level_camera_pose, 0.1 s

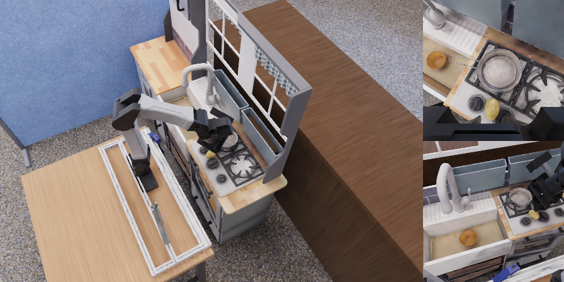R 5 1136 738, 25 87 43, 83 4 -56, 47. Camera 1209, 0 83 56, 100 0 0
R501784434525587543583504444047

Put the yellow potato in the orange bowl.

R500786433523588541583504444047
